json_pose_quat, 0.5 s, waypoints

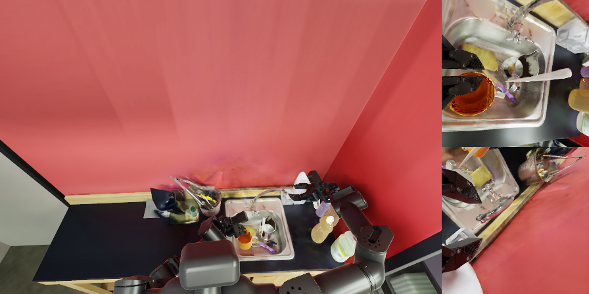R 537 -443 239, 47 54 -70, 76 -66 0, 63. L 389 -159 74, 15 -55 -82, -98 -20 -4, 10. Camera -65 -53 1286, 68 0 -73, -3 -100 -3
{"right": {"position": [0.537, -0.443, 0.239], "rotation": [0.161, -0.838, -0.383, -0.353], "gripper": 0.063}, "left": {"position": [0.389, -0.159, 0.074], "rotation": [0.174, 0.736, -0.607, 0.242], "gripper": 0.010}}

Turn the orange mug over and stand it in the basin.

{"right": {"position": [0.537, -0.443, 0.236], "rotation": [0.161, -0.839, -0.385, -0.350], "gripper": 0.062}, "left": {"position": [0.393, -0.164, -0.024], "rotation": [0.174, 0.766, -0.583, 0.207], "gripper": 0.000}}
